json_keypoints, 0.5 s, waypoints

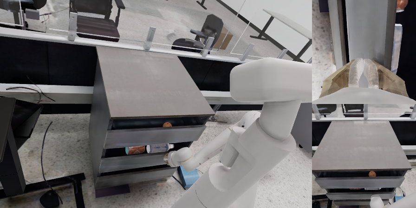R 403 -99 -400, 54 3 -84, 84 -1 54, 0. Camera -208 510 700, 65 -41 -64, -29 -91 29
{"arm": {"points": [338.2, -101.7, -298.8, 394.5, -98.4, -405.2, 411.3, -98.6, -394.4]}}

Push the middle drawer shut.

{"arm": {"points": [345.9, -102.5, -301.0, 406.3, -98.6, -405.0, 422.7, -98.9, -393.6]}}
